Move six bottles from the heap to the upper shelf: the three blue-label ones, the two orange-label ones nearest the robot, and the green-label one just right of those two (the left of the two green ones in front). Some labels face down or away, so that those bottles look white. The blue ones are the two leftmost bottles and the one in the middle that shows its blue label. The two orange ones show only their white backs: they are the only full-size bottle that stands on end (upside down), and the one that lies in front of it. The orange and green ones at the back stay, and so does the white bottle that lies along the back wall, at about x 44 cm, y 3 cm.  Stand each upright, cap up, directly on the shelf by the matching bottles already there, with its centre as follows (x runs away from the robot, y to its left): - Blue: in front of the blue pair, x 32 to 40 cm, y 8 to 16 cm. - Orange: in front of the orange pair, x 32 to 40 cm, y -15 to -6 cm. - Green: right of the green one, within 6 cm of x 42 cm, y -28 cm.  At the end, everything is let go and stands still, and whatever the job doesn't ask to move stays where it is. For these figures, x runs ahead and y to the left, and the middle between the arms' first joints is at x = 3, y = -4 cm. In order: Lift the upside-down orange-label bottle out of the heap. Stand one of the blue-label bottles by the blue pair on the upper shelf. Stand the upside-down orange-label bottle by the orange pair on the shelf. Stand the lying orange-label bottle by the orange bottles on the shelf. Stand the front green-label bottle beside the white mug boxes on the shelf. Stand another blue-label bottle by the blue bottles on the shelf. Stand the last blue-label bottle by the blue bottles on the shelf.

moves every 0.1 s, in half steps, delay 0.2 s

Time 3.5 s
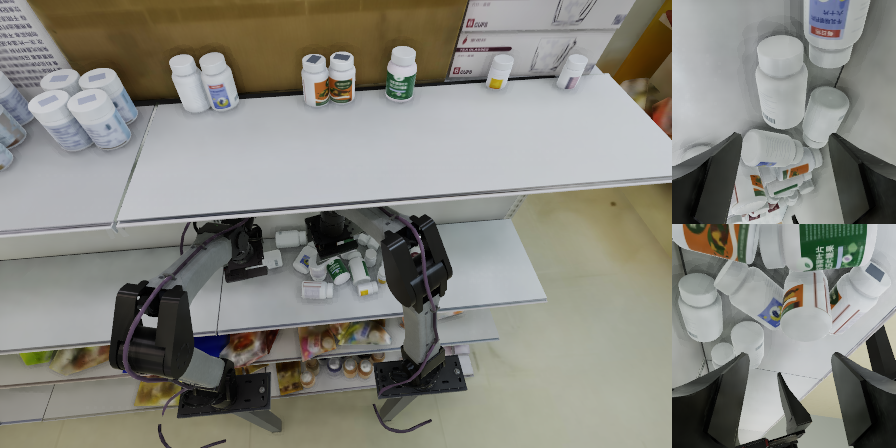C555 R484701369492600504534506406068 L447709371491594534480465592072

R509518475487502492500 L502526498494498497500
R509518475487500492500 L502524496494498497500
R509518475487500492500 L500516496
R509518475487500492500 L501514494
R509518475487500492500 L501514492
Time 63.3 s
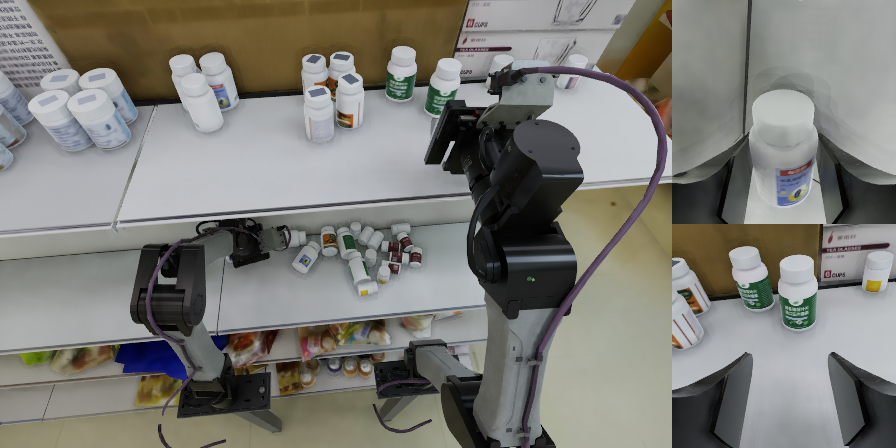C555 R544586357497495600600507504063 L430726383508589545527542413049

R509502386499504512500 L499462456490500501490
R503498408501500510500 L500462462492500501490
R505510408501500512500 L502444464498500500490
R507524408498500514500 L503432460500500498490
R516536401496504516500 L505416456504498496490
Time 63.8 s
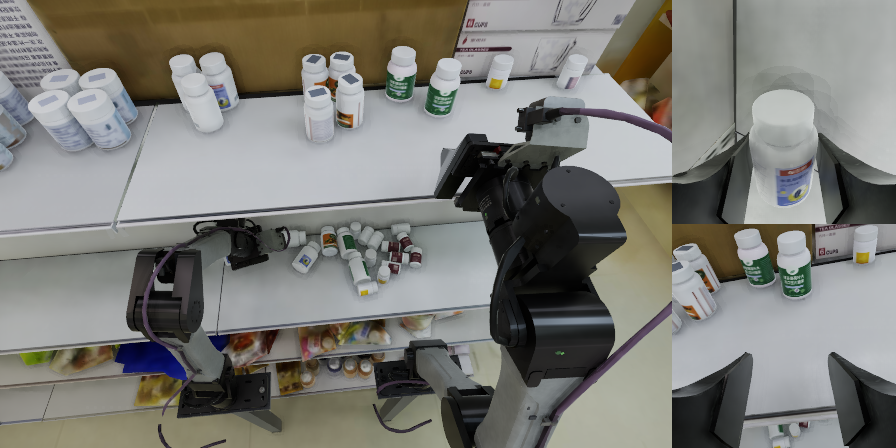C555 R544587342497498600599514503063 L430723379507591542527539412049

R515524419499506512500 L504432464
R513538437494504513500 L509436455507498493490
R512554453490504517500 L512438445509496489490
R510572451488502519500 L516424433514494486490
R512546453496504516500 L518434450512496485490
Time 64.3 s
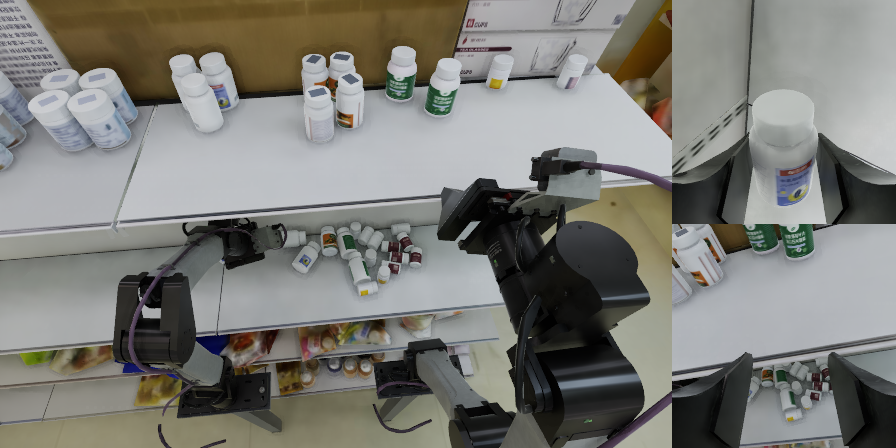C555 R544596330495505600598522504063 L430712374508588546527543414049

R511542459498504516500 L522436448514496482490
R509546473496504518500 L525444441514496480490
R507566479492502519500 L526436429519494476490
R509542479498502516500 L524442446517496478490
R510540481500504514500 L526444447517496478490
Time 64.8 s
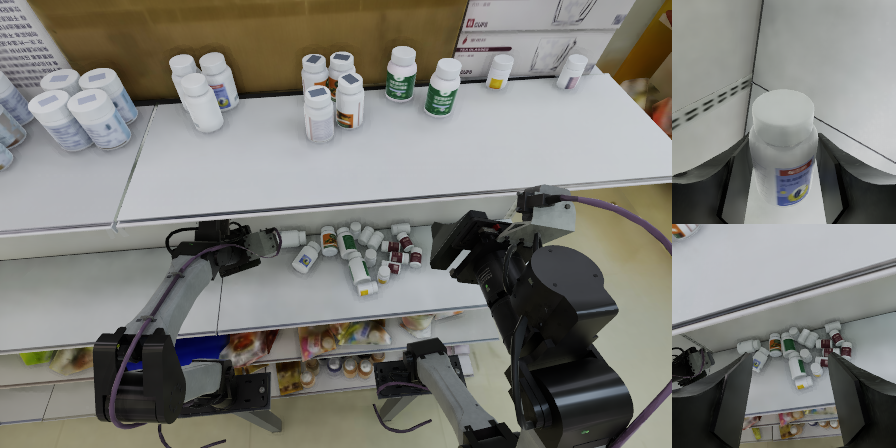C555 R543612327492518598595531502063 L431699365511582556532551420049

R508540485500506516500 L527450441513496477490
R505556491498504518500 L527444427515496476490
R507530491502504514500 L525450442515498478490
R503526494504504517500 L525452442513498477490
R502528500504508517500 L527454439513498475490
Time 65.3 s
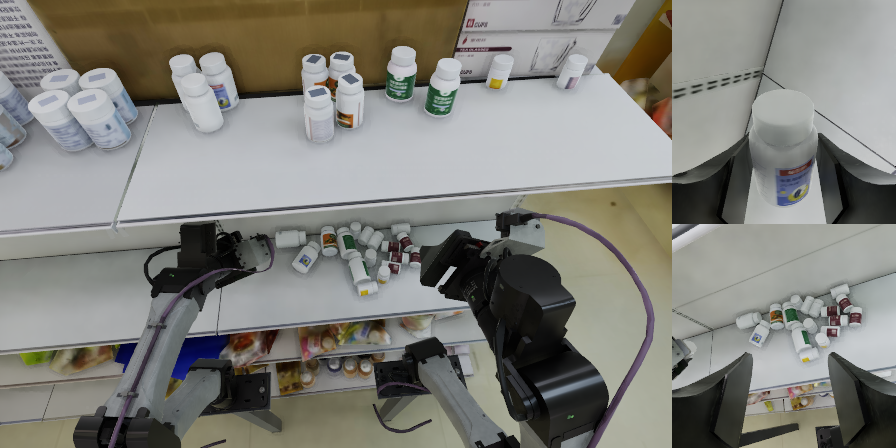C555 R541629326488530595593538499063 L434687356516572568540558429049

R498548504502506518500 L526442429515498474490
R498522504508504517500 L525448442515498478490
R493512511510504517500 L524444446515500478490
R490512519510506519500 L524434448515498476490
R483530524506504521500 L525412442523498475490
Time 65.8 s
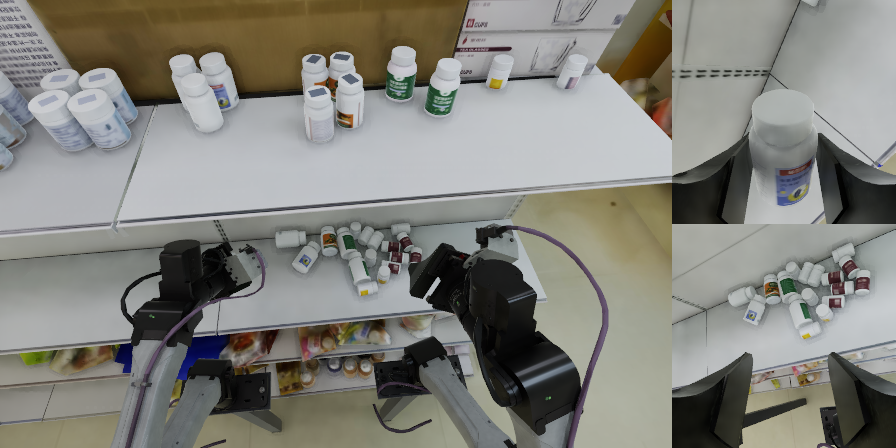C555 R539644326486542590590543494063 L435678345520562576548561437049

R486510518510504517500 L523416454523500478490
R481504524510504517500 L524414452523502476490
R476504531510504519500 L522416452519500476490
R463522538504498521500 L523404444523500475490
R466504528508496517500 L519416454523500478490
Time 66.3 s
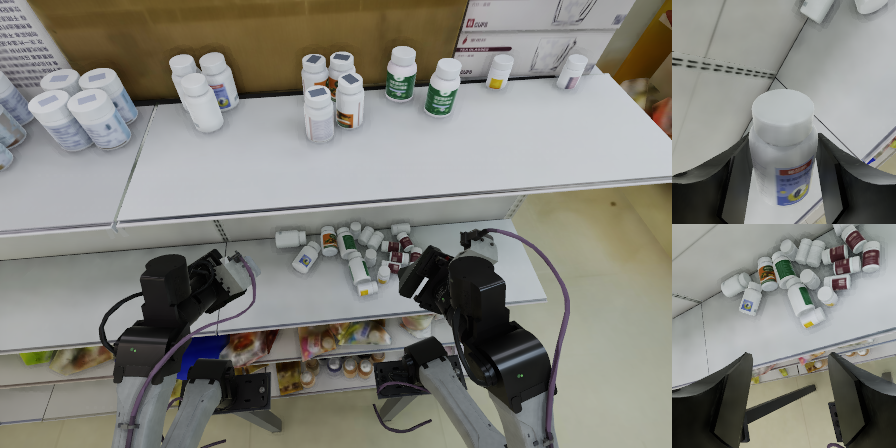C555 R536657330486550585587547487063 L437668337523553582555562444049

R462498534508498517500 L517416454521500478490
R461500544506502517500 L514416451519498476490
R461520558498510516500 L512400445523498475490
R474508553501512512500 L512414453523500478490
R467502555503510512500 L512416453523500478490
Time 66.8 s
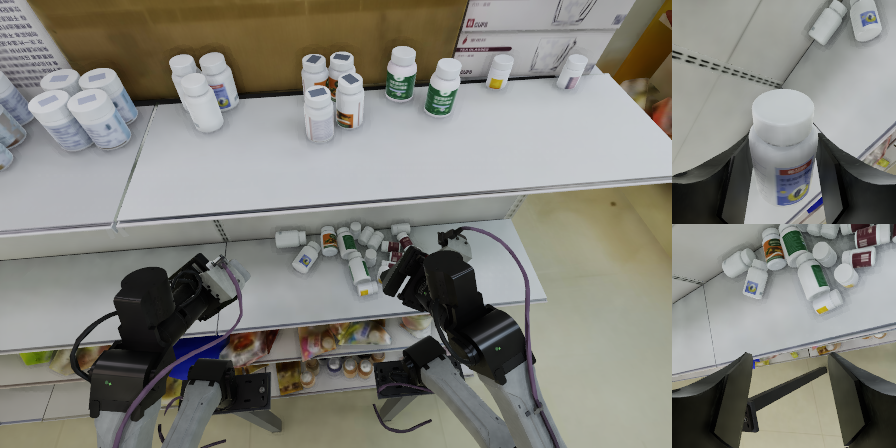C555 R528667333477558579585552486063 L439655331526543586563560451049

R459498558504506515500 L512414451521500478490
R448512562500504514500 L512398445525500477490
R458502553503504512500 L514414453523502478490
R448498552504502515500 L513418457521502478490
R441496556504500517500 L513418459519502478490
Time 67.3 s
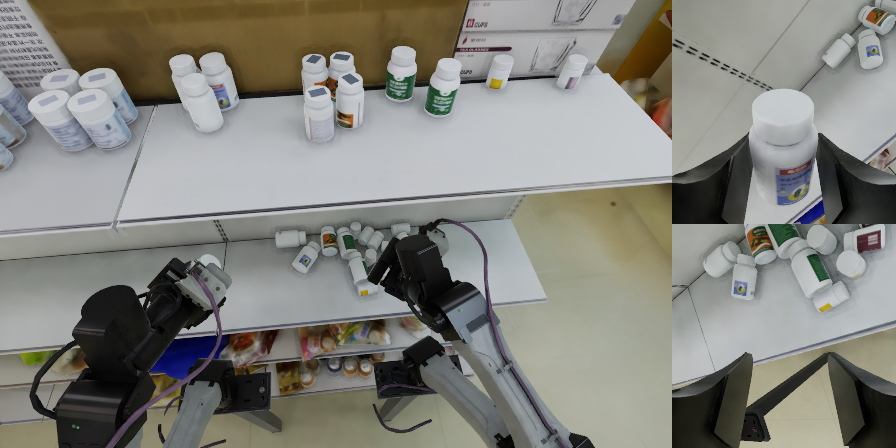C555 R522678340480568571583551475063 L440640324527530591570559460049

R433508561500500516500 L511400455521502476490
R446500552502500514500 L512418465518502480490
R440498551502500514500 L512422469517502478490
R435498553502500516500 L511420471515502478490
R427504560500500516500 L510400467519502474490
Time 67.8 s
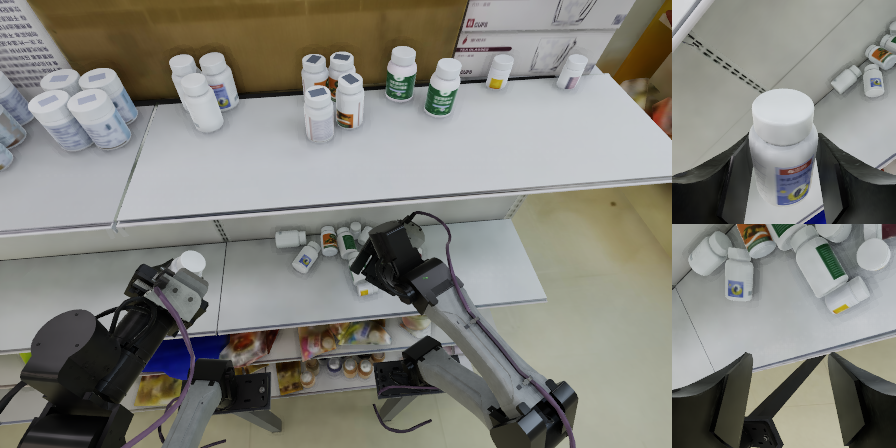C555 R513687348480576562581549468063 L440625317528517595577555468049

R440496551502500514500 L509418471518502480490
R436494551504500515500 L509422473519502478490
R429488554506500517500 L507416473519500478490
R418496563502500518500 L505396472521500474490
R431484558504500517500 L505416478518500480490
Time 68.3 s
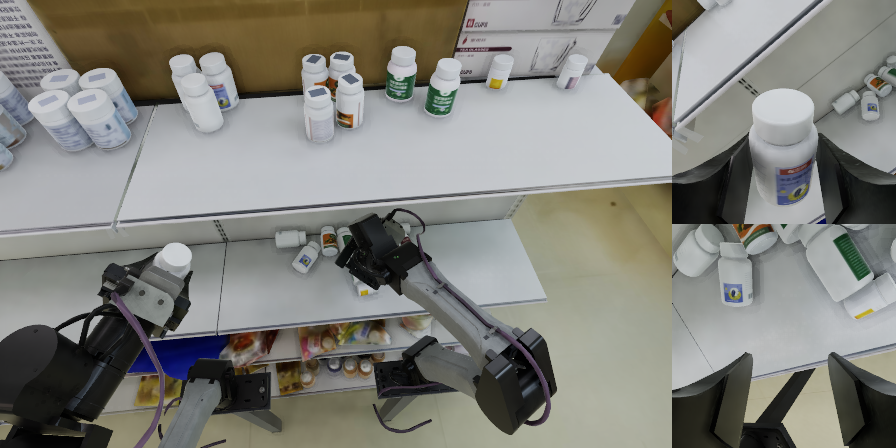C555 R505696353479581554580546462063 L441612314528507596582550473049

R428476562508500519500 L504420482519500478490
R422476563508498519500 L504416486519500476490
R413490568504498519500 L502394486525498473490
R429486556506498517500 L499412488521498476490
R433486553508498515500 L496412504523496475490
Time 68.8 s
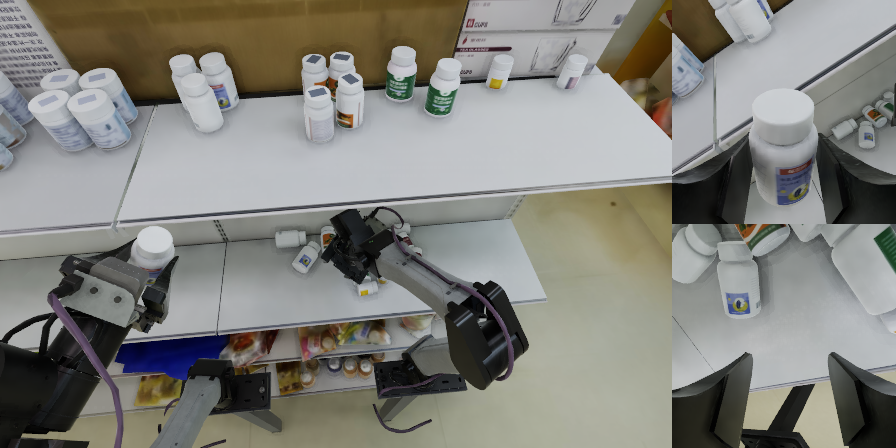C555 R496704360478586546579543457063 L441597312527495596587543477049

R435484553510500515500 L492404515526494471490
R431494558508498515500 L491388525530492467490
R442488550511498513500 L492402517529494473490
R449484544513498514500 L491414529527494473490
R453480543514498514500 L489422539527494473490
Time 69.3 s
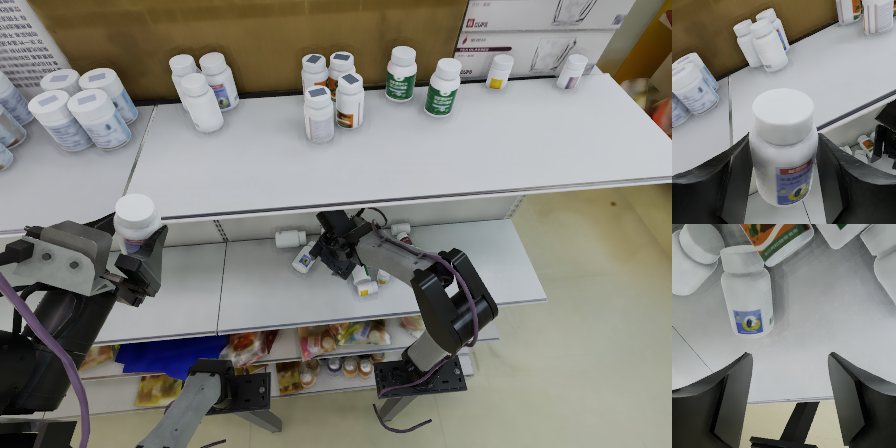C555 R488712365477588541578542453063 L441586316523487596593532482049

R450486547515498512500 L490418555530492471490
R457484541513498512500 L490432547525494477490
R459478540515498510500 L492444555523496476490
R461470538515498512500 L495450558523498476490
R461472538515498510500 L493452564525496475490
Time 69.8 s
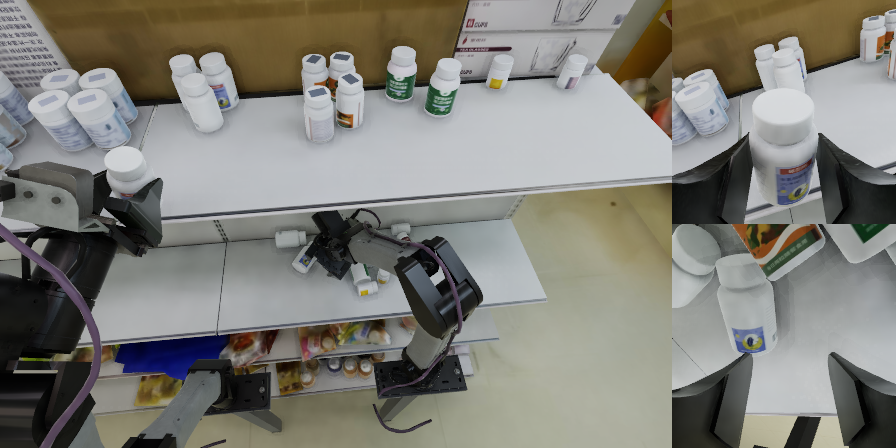C555 R485717367476589540577542453063 L439579328516479597597522489049

R466472534515498510500 L491450541525494479490
R466468532515498510500 L493456545525496479490
R468464531515498510500 L492458547525496479490
R470466529513498508500 L493460545525496479490
R473466527513498508500 L492470553520496480490
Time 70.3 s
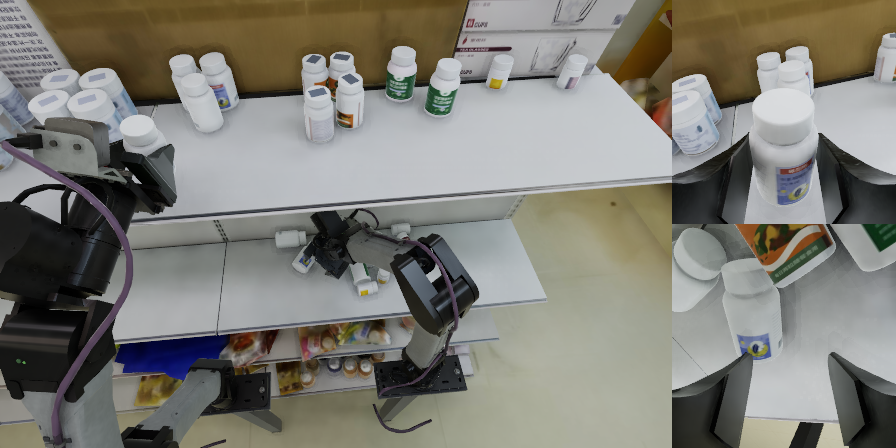C555 R484718368475588541576544453063 L438580343511477597599513491049

R473466527511496507500 L492478555518494480490
R473466527511496507500 L494472536520496484490
R473466527513498508500 L495474528518496486490
R473468525511498507500 L498474520516498488490
R475468525511498505500 L499472510515500490490
